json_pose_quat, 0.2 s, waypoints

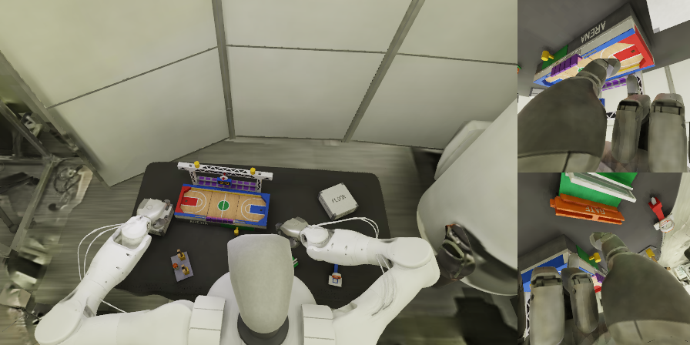R 375 -72 113, -1 27 -96, -96 -27 -6, 28, tips -50 -72 197, -46 -107 197, -28 -73 99, -8 -77 94, 10 -84 84. L 421 397 185, 34 -5 -94, 93 16 33, 17, tips -47 79 192, -45 103 189, -28 77 99, -7 79 94, 11 85 83. Camera -85 15 1320, 54 2 -84, 7 -100 2
{"right": {"position": [0.375, -0.072, 0.113], "rotation": [0.105, -0.791, 0.596, 0.087], "gripper": 0.028, "thumb": [-0.050, -0.072, 0.197], "index": [-0.046, -0.107, 0.197], "middle": [-0.028, -0.073, 0.099], "ring": [-0.008, -0.077, 0.094], "little": [0.010, -0.084, 0.084]}, "left": {"position": [0.421, 0.397, 0.185], "rotation": [0.147, 0.642, 0.746, 0.096], "gripper": 0.017, "thumb": [-0.047, 0.079, 0.192], "index": [-0.045, 0.103, 0.189], "middle": [-0.028, 0.077, 0.099], "ring": [-0.007, 0.079, 0.094], "little": [0.011, 0.085, 0.083]}}

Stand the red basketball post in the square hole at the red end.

{"right": {"position": [0.334, -0.030, 0.092], "rotation": [0.091, -0.809, 0.563, 0.141], "gripper": 0.029, "index": [-0.046, -0.106, 0.197]}, "left": {"position": [0.413, 0.453, 0.204], "rotation": [0.154, 0.615, 0.757, 0.156], "gripper": 0.019, "thumb": [-0.047, 0.080, 0.192]}}
